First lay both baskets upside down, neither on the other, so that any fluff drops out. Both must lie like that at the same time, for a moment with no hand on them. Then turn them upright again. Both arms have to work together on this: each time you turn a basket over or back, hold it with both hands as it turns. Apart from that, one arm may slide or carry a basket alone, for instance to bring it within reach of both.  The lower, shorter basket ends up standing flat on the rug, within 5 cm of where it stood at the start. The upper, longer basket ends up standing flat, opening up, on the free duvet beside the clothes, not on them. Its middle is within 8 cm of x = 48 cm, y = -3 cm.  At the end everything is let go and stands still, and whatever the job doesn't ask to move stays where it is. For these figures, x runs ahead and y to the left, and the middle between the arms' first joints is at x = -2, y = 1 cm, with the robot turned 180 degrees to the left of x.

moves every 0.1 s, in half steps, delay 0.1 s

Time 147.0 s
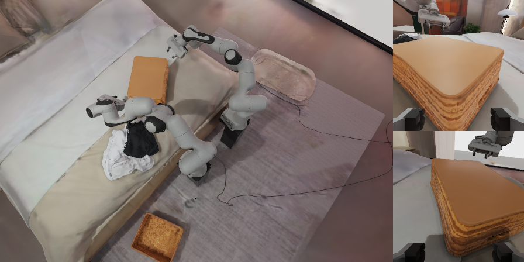C569 R364835448539560570590492457064e452769377 L449841553427547450440493580063e572793498

R502512496502506496500
R500512496
R500508500
hold
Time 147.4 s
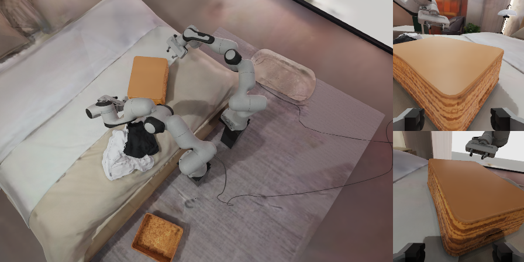C569 R364837447542559569589491454064e451770376 L449841553427547450440493580063e572793498

R502498502
R502496502
hold
hold
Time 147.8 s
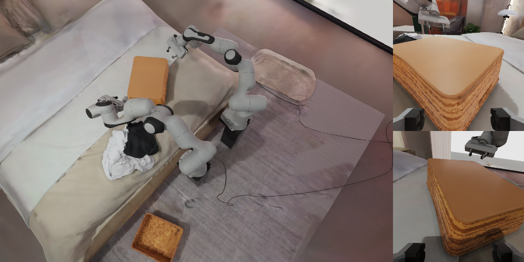C569 R364837447542559569588491454064e451771376 L449841553428547450440493580063e572793498

hold
R506508502 L496510496
R510520506 L494522492
R518546518498498502500 L486548484500500502500
R526570526 L478572476
R524570526 L476568476498500506500
R528574530498496504500 L474572472498500506500
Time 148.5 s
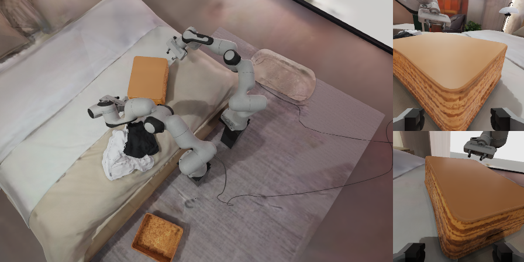C569 R366842450543559569588490453064e451772378 L448846552428548450440493579063e571795498

R528572530498496506500 L472572470498500508500
R528556530498496506500 L470556468498500506500
R528540532498496506500 L470540466498502506500
R526524528498496506500 L472522468
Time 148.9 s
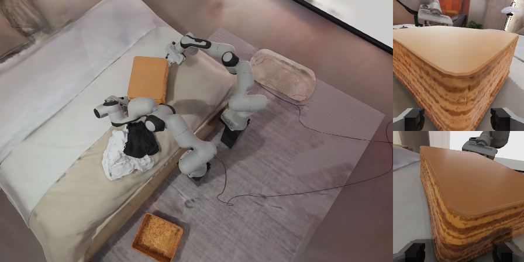C569 R370851454543559569588490453064e452775381 L445856548428547449439492579063e569799497

R522512524498496504500 L474508470
R520508520498496504500 L478502472e494492498
R518506518498496504500 L480498472e496490498
R518506518498496504500 L480498472
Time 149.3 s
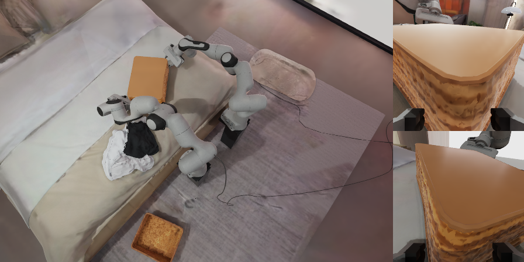C569 R374853459543559568588491452064e454776383 L441858544427547450439491579063e567800497

R520504520498494504500 L480496470
R524504524498494504500 L480494464
R530504532498494502500 L476494456
R532504532498496502500 L476494454494498502500
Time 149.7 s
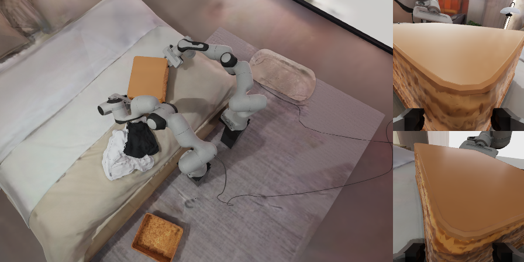C569 R374853460543559568588491453064e455776383 L439858544427547451440490580064e566800497

R536506538 L472494448494498502500
R540506542 L468494444492498502500
R544506546 L464494438492498502500
R548506550 L462494434492496502500
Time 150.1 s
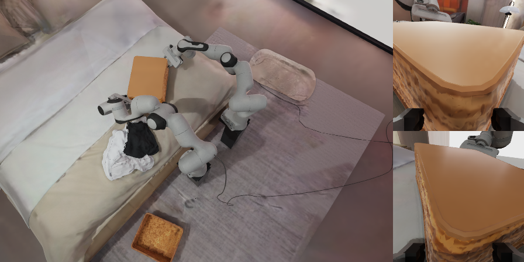C569 R374853460542560568588492453064e455775383 L439858544426548452441489580064e567799497

R550506552 L460494430490496502500
R554506556498496500495 L458494426490496502495
R558506558498496500495 L454494422490494502495
R556506558498498500495 L454494422488494502495
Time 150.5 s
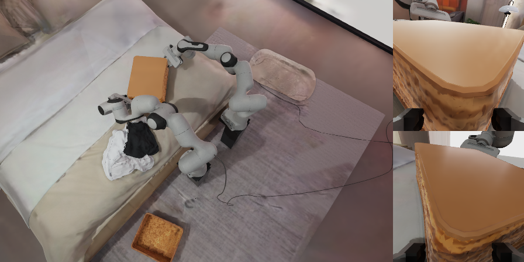C569 R374853460541560568588492454059e455775383 L439858544426549454442488580065e567799497

R556508558498498500495 L456494420488494502508
R556508556498498498495 L456494420488494502500
R556508556498498498495 L456494420488492502500
R560508558498500498495e538494528 L458494422488492502500
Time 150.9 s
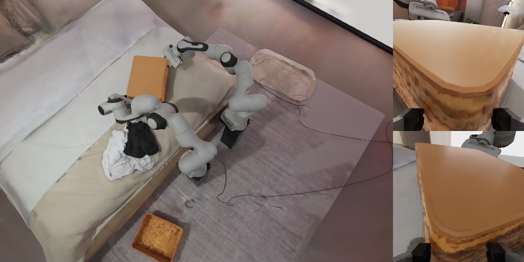C569 R374853460540560569589493454054e456775383 L438858544426549454442488581064e566799497

R564508562498500498495 L462494426488492502500
R562508562498500498495 L462494426488492502500
R562508562500500498508 L462494426488492502500
R562508562 L462494426488492504500
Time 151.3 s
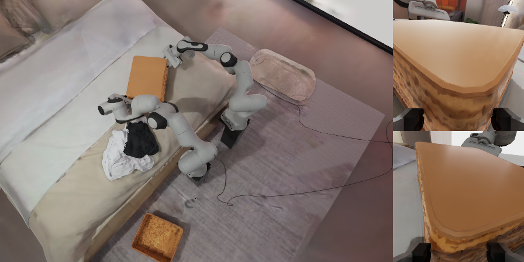C569 R374853459540561568589493455053e456774384 L438858544426549454442488581064e566799497

R562508562 L462494426488492504500
R562508562 L462494426488492504500e484488494
R562492562 L462476424488492502500
R562474562 L460458424488492502500
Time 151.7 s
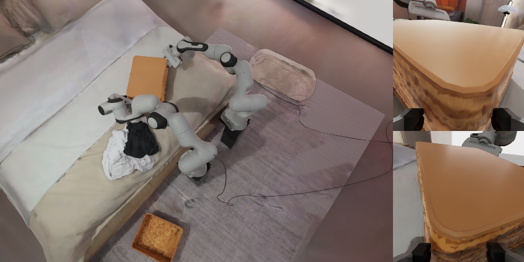C569 R374853460539561568589493455053e456774384 L438858544426549454442488581064e566798497

R566438558496500492500 L462424418484492498500e502454496
R570400552494500488500 L464388410480492496500e508436496
R570406552494500486500 L464398406478492496500
R580386540490502478500 L474378394472490490500
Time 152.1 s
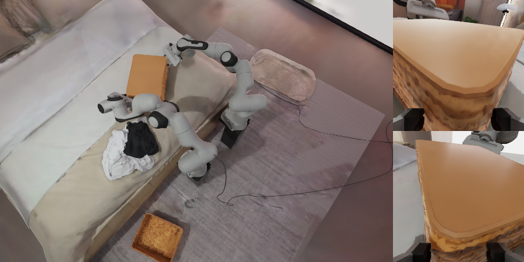C569 R374848461539563568589492456053e458772384 L439853545426551456443489582064e567794496

R582414540492502478500 L472406394472488492500
R590402534488500472500 L480392386466488488500
R598400528482500464500 L486390380458490484500
R594418532486500468500 L482408384462490488500
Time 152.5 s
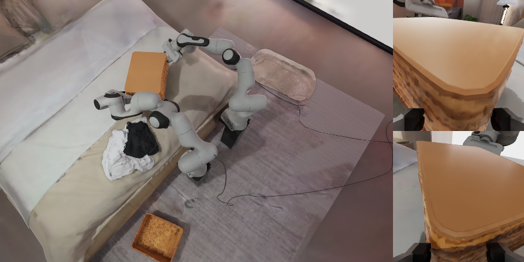C569 R376836459543563565589484457053e459767382 L441841543430553453443497582064e569787496

R600414530484500464500 L486402380458490484500
R602416528482500460500 L488404376454490482500
R596436532484500466500 L482420382460490486500
R596432532484500464500 L482418382458492484500
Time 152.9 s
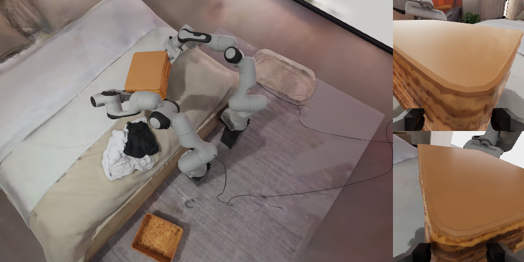C569 R380826456550562561586469460053e460762380 L445832540435554447444513582063e571780495

R598430528482500458500 L484416378454492482500
R602422524482498452500 L488410374448494480500
R592436532486500462500 L480422382456492486500
R592436530486500460500 L480422382456494486500
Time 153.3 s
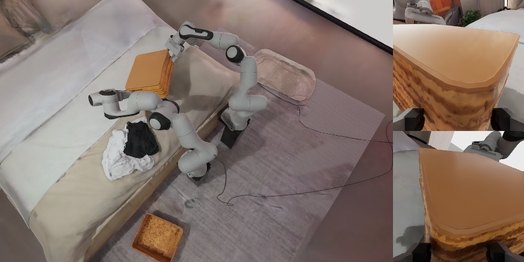C569 R384819453558558557581453466053e460760378 L449825536440553440447530580063e573775494

R594436528486500456500 L482422380452494484500
R598434524484498450500 L486422376446496482500
R600432524486496448500 L488420376446498482500
R600434526486494448500 L488424378446500482500
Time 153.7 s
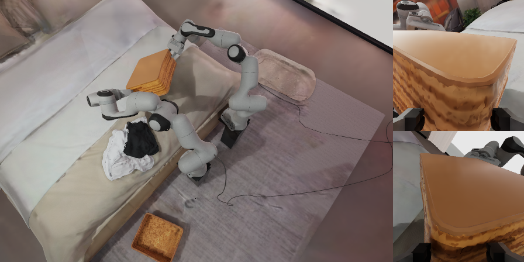C569 R388813449566552555573437473053e460758376 L453819532443549434453547575063e576772493

R600436528488492446500 L490428380446500480500
R596442534490488446500 L488436386446502480500
R592446538492486444500 L484440388446502480500
R588450542492484444500 L480446392448502480500
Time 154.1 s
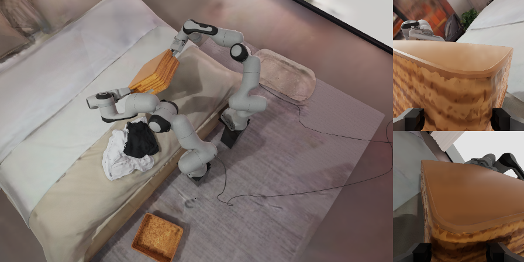C569 R392808445571543556560421484052e460755374 L457814528443541429464566566063e580769492

R584454544492484444500 L478450394448502482500
R580458548490482446508 L474456400450502482500
R576462548490482446500 L472458404450502482500
R576468550490480448500 L470462408452502482500
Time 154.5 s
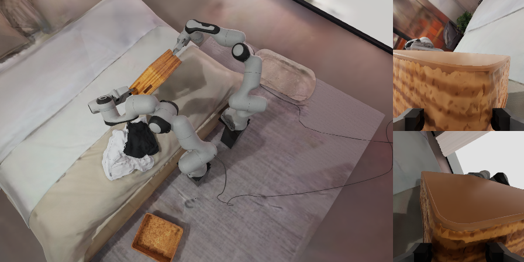C569 R395805444572531562543410495051e461753372 L460812526441534426477580555063e582768492

R576472550490478448500 L470466410454502482500
R576478552490478450508 L468470412454504482500
R578482556488474448500e550452488 L466474414454504482508
R590484566486470442500 L472476426456506480500
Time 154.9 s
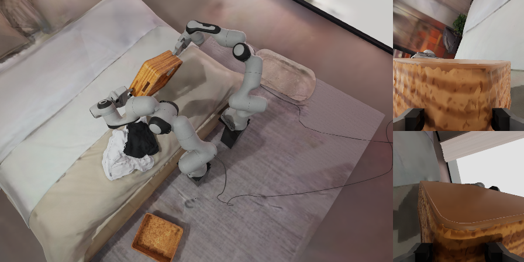C569 R395804443570522568527404504049e461751370 L460812524440527425489590541063e584768492

R592490562486472448508 L472474428458506480500
R592490560484472450500e566440482 L470476426460506480500
R602490566480466444500e578430478 L472476434462508478495
R608490564482470448508 L472476436462508478495
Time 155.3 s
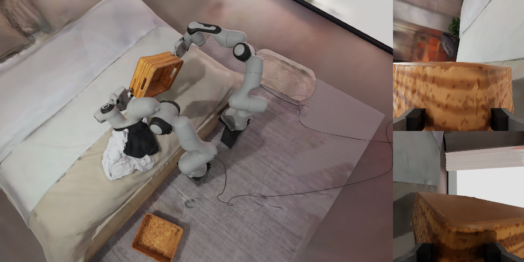C569 R395806444562514577507401513047e464748369 L461813524437523426502596527061e585767492

R606490556484472452500 L468476430462508478495
R600490550484474454500 L462476424464506476508
R598490546482474456500 L460476420464506476500
R596492542482476456508 L462476422466506474500
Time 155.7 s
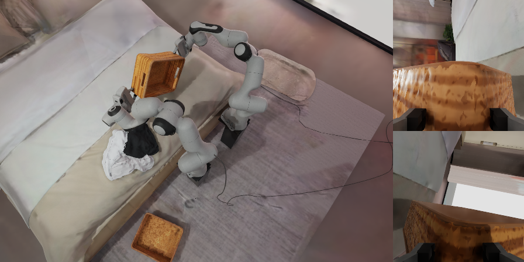C569 R398807445549511586485403521045e470741366 L463814527433521428516598514060e587766492

R598492544480476456500 L464476422466506474500
R600496542480478458500 L466478422466506472500
R600498542480478458500 L468480422466506472500
R604504540478480460500 L470484422468506470500
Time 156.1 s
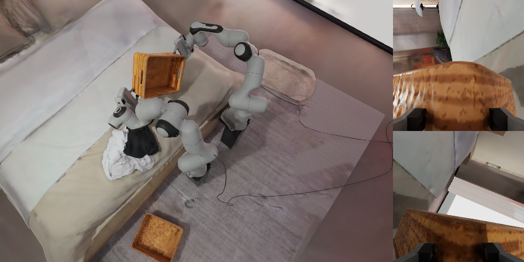C569 R400808445536513592465410526044e476736362 L465815528431524431531595502059e587764491

R604508536478480460500 L472486422468506470500
R606512532476482460500 L474490420468506468500
R608516528476484460500 L476494418468506468500
R610520524476484460500 L478498418470506468500
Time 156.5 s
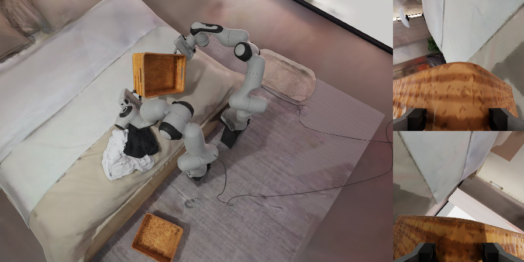C569 R403811444524519595447420529044e481732357 L467818529431529433546589491059e587760489

R612524524476484460500 L480502416470506466500
R616530522476486460500 L482508416470506466500
R618534518476486460500 L484512414470506464500
R622538518474488460500 L486520414472504464508
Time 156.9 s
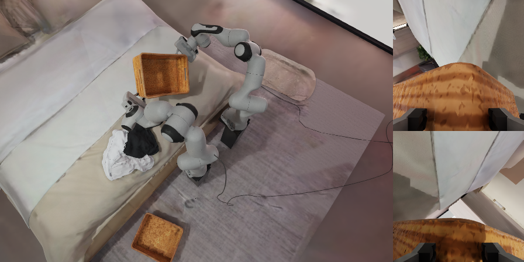C569 R408817442515528595431435530044e485728353 L471823527433535435559578481059e587757487

R624542516474490460500 L486524414472504462500
R624546516474492460500 L486532412472502460500
R626550516476492458500 L486538410474500460495
R626558514476494458500 L486548410474498458495
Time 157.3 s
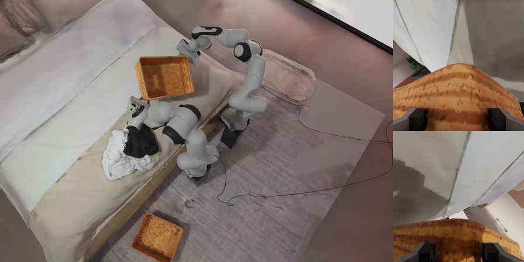C569 R414825438510539591417452529044e487727351 L476829526436541435571564471056e586755485

R626562516476494458500 L486554408474498458495
R624566518476496456500 L488560406474496458495
R620568522478496456500 L488564406472494458495
R604550530484500466500 L480544412476494468508
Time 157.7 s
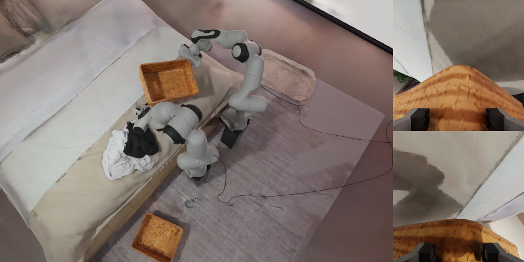C569 R422837433510549587408472527044e488727351 L481840524443548433581546464054e584755485

R602554532484502466500 L478546412474492472500
R600560532484502466500 L480550414472492470500
R596554534486502468500 L478544414472492474500
R598562534486502466500 L478554414470492474500
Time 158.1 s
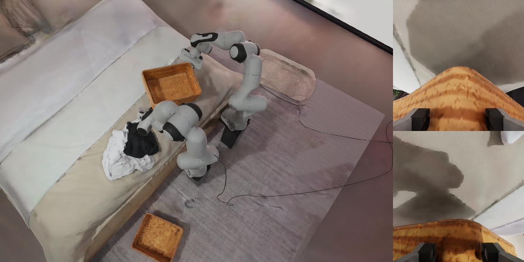C569 R428847430513555582404487524044e488728355 L485850522451555432587531462053e581756485

R598566536488502466500 L478558416468492474500
R596556538490502468500 L474550418468492478500
R592554540492504470500e522524560 L468546422468494480500
R586544544496504472500e522524558 L462540426470494484500
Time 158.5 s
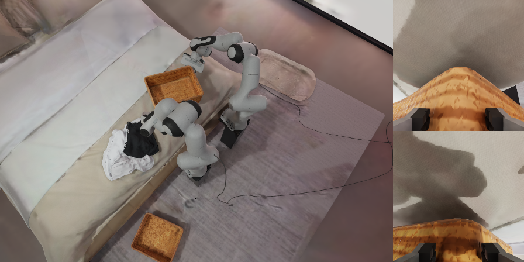C569 R432857428516560578402500520044e487731361 L489860520458557429590517460053e579759487

R580534548498506474500 L458528428472494486500
R572526550502506478500 L454522430474494492500
R564518552504508482500 L452518430476494494508
R560506554506510486500 L450508432476494496500
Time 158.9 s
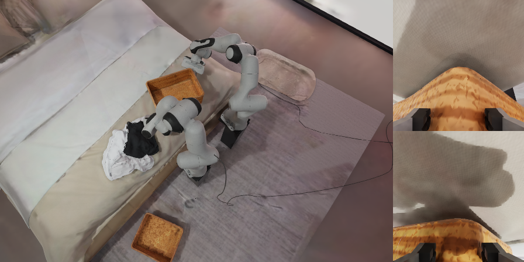C569 R436865426519562576402508518044e487735368 L491866520462557427591510460052e577763489

R556502556506510488500 L450506434478494498500
R556500558506510490500 L450506434478494500500
R556498558506510490500 L450504434478494500500
R558500558506510490500 L450506434478494500500
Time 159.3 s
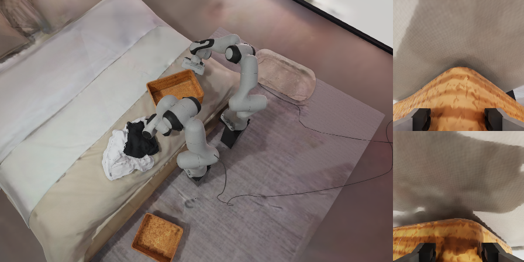C569 R436868426520562576402510517044e487737371 L491869520462557427591508460052e576765490

R558502560508510490500 L452508434480494500500
R558500560508510492500e528512528 L452506434480494500500
R558500560508510492500e530512528 L452508434480494500500
R558498560506512492500 L452512432480494500500
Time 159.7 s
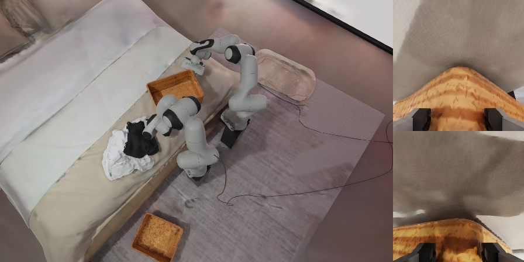C569 R436870426520562576402510517044e486738372 L491870520462556427591508459051e576766491

R558496558506512492500 L454510432480492500500
R556492558506512492500 L454510430480492500500
R556488558508512492500 L454510430480492500500
R556486558508512492500 L454510432480492500500
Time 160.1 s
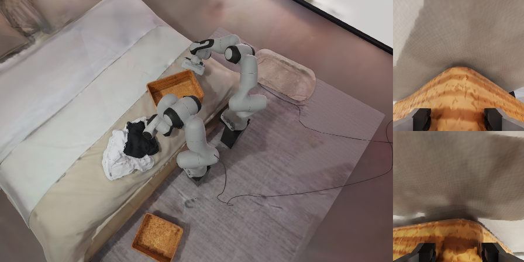C569 R436872426520562576402510517044e487739374 L490870520462556426591508459051e576767491

R556484558508512492500 L454510430482492500500
R556484558508512492500 L456510430482494500500
R556484558508512492500 L456508430482494500500
R558484558508512492500 L456508430482494500500
R558484558508512492500 L456508430482494500500
R558484558508512492500 L456508430482494500500
R558484558508512492500 L456508430482494500500
R558484558508512492500 L456508430482494500500
R542484528508512492500 L470508460482494500500
R526484498508512492500 L486508490482494500500
R516480482506512492500 L496506506482494500514
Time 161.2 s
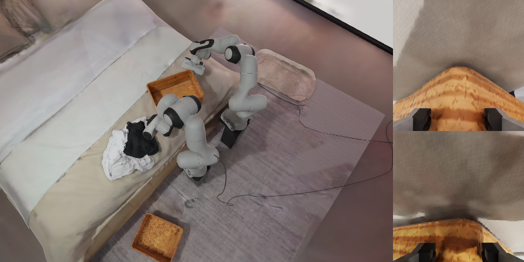C569 R436872426521561576402511518044e487740375 L490870520462555426591508460051e576767491

R506480462504510494500 L504502522484494500500
R498468454502506496523 L508488530488496498510
R496456450500504498523 L510472532490498498500
R500436452500504498513 L508452528490498498500
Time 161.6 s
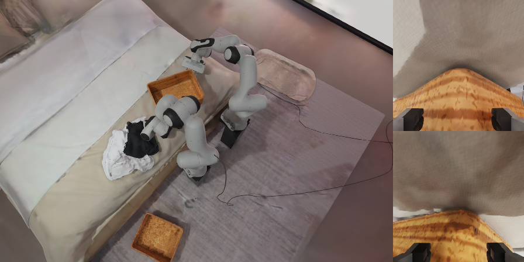C569 R435870424524559577403512521061e486739373 L492869524464553423592507461065e576770492

R506420456 L508438522490498498500
R512422462 L508440514492498498500
R516432466 L508446506492498498500
R516424464496498496512 L510430506494500498513
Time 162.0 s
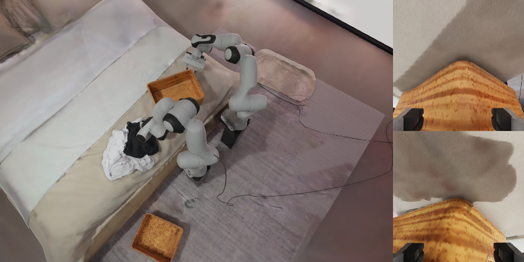C569 R431860419525558578403511523067e486734365 L493862529464552423592506462065e576769492

R516412460494498496512 L512412508492500500513
R512394456496500496508 L516392514492500500507
R512378454 L518376518492500500500
R516396460 L514396514492500500500
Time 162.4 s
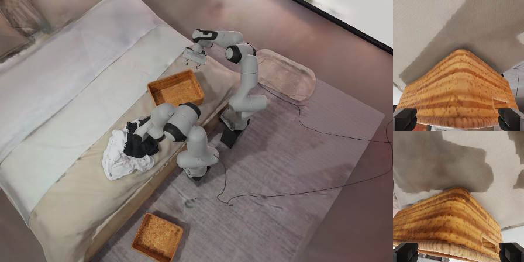C569 R429849416525559576403511523078e488727352 L495850533465553422592506462078e578766490

R522418466 L508420506492502500500
R528454476 L500454494490502502500
R530482482 L494478486488502502500
R528500486496500496500 L492490484488502502500
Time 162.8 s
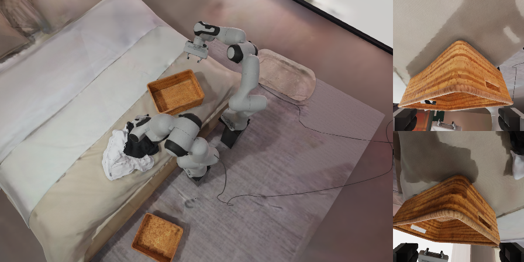C569 R428836412525557578403511523078e490723335 L498839536466554423593506463078e579761488

R524506488494500496500 L492492484488502502500
R520508488494500498500 L492492484488502504500
R518504492 L492492484488502504500
R512500496 L494494488490502504500
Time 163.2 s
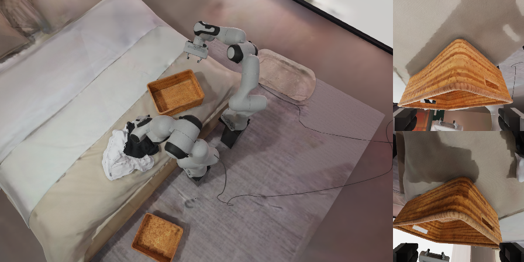C569 R430837411526558577403513523078e490723333 L497838536466553423593505463078e579761488

R506496498 L496498492492502502500
L500502496
L500504498
hold
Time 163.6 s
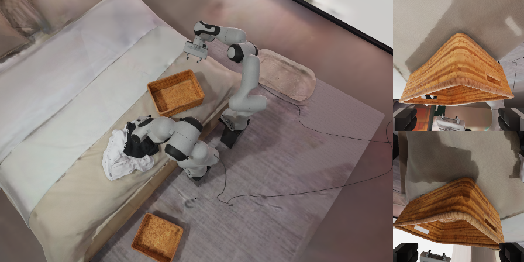C569 R431836411526558577403513523078e490722330 L497838534465550421592504462078e580762489

hold
hold
hold
hold
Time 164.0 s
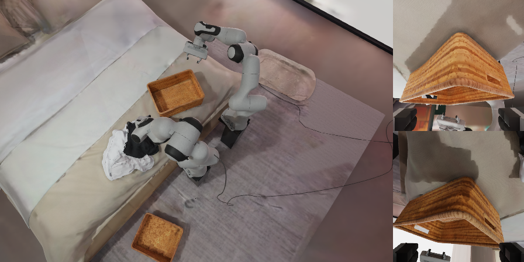C569 R431836411526558577403513522078e490722330 L497838534464549421592504461078e580762489

hold
hold
hold
hold
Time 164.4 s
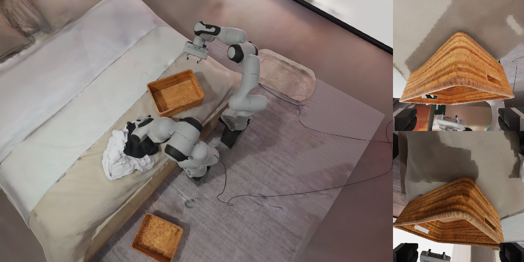C569 R431836411526558577403513522078e490722330 L497838534464549421592504461078e580762489

hold
hold
hold
hold
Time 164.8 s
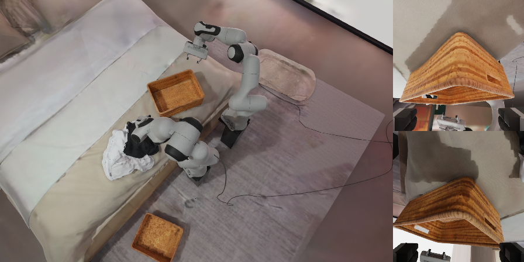C569 R431836411526558577403513522078e490722330 L497838534464549421592504461078e580762489

hold
hold
hold
hold
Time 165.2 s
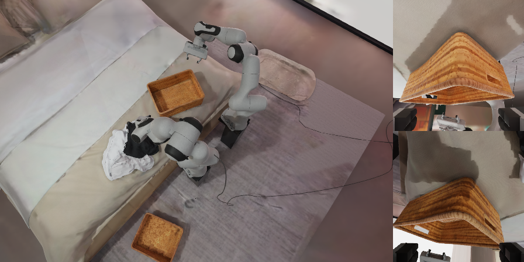C569 R431836410526559577403513522078e490722330 L497838534464549421592504461078e580762489

done
